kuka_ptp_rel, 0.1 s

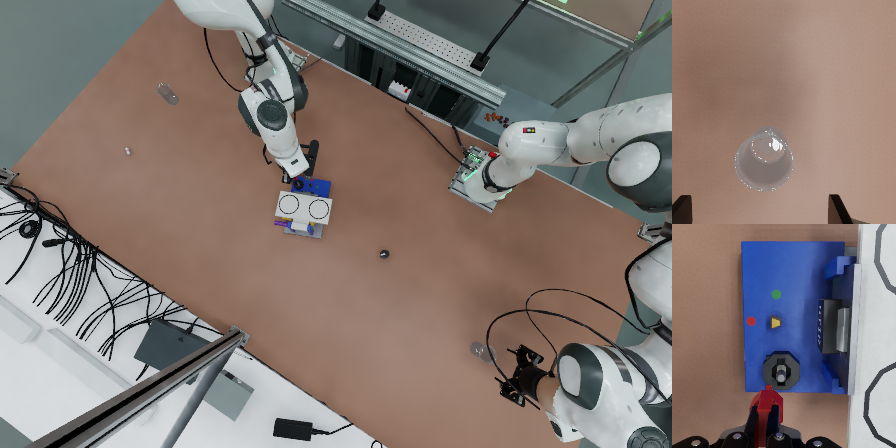R joints 5 18 44 -124 -22 135 -47, 374 -120 120, 1 -4 -100, 94 35 0, 9. L joints 25 22 0 -108 -3 129 -64, 573 776 151, 0 0 -100, 100 -1 0, 89. Camera 594 201 971, -16 -10 -98, -51 86 -1

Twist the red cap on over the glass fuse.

R: PTP_REL {A1 -0.01, A2 0.08, A3 0.04, A4 0.16, A5 0.16, A6 -0.33, A7 -0.16}
R: GRIP(0.0)
L: GRIP(89.0)
